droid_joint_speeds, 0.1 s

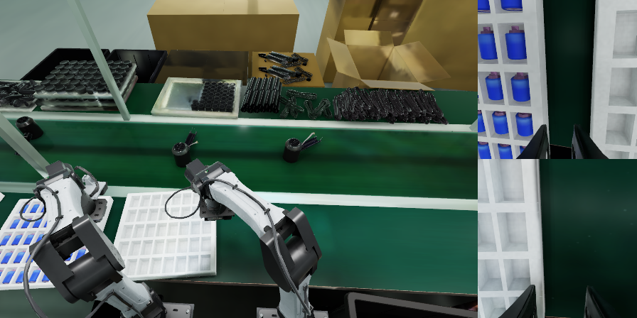R joints 43 104 90 -72 5 38, 268 31 142, 11 -2 -99, 9 -100 3, 34. L joints 42 94 77 -62 -3 38, 242 432 141, 11 17 -98, 9 -98 -16, 19. Camera -89 -48 853, 65 3 -76, 5 -100 0

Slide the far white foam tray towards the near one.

[0.17, 0.47, 0.37, -0.02, -0.09, 0.12, 0.65, 0.14, 0.27, -0.01, 0.21, -0.12, 0.12, 0.81]
